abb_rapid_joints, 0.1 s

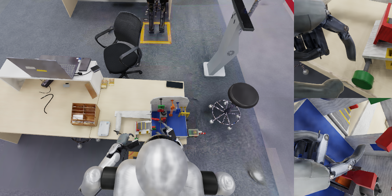R joints 1 9 21 -75 11 4 -22, 346 -12 169, 7 100 -1, 100 -7 0, 71, tips 52 100 119, 45 190 111, 15 109 55, -1 115 59, -24 114 57. L joints 11 22 -27 -94 -40 4 6, 290 181 48, 14 -49 -86, -99 -6 -13, 33, tips 42 -119 94, 44 -149 129, 17 -105 64, 1 -110 63, -23 -110 63. Camera -19 39 1316, 47 3 -88, 4 -100 -1
T_ROB_R: MoveAbsJ [0.8,8.9,21.4,-74.6,10.9,3.9,-22.1], vmax, fine, tool0;
T_ROB_R: g_MoveTo 70.6;
T_ROB_R: Set_thumb [51.8,100.4,118.9];
T_ROB_R: Set_index [44.8,190.0,111.3];
T_ROB_R: Set_middle [15.3,108.9,54.8];
T_ROB_R: Set_ring [-0.7,115.3,59.3];
T_ROB_R: Set_little [-24.3,113.9,57.2];
T_ROB_L: MoveAbsJ [10.6,21.7,-26.7,-93.9,-40.0,3.9,5.8], vmax, fine, tool0;
T_ROB_L: g_MoveTo 33.2;
T_ROB_L: Set_thumb [42.1,-118.8,94.2];
T_ROB_L: Set_index [44.1,-148.7,128.7];
T_ROB_L: Set_middle [16.8,-105.2,63.9];
T_ROB_L: Set_ring [1.2,-109.9,63.2];
T_ROB_L: Set_little [-22.5,-110.1,62.6];

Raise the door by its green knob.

T_ROB_R: g_MoveTo 76.6;
T_ROB_R: Set_thumb [51.8,100.5,118.9];
T_ROB_R: Set_index [44.8,189.8,111.4];
T_ROB_R: Set_ring [-0.7,115.4,59.2];
T_ROB_L: MoveAbsJ [10.6,22.0,-26.6,-93.9,-39.8,3.8,5.8], vmax, fine, tool0;
T_ROB_L: g_MoveTo 32.7;
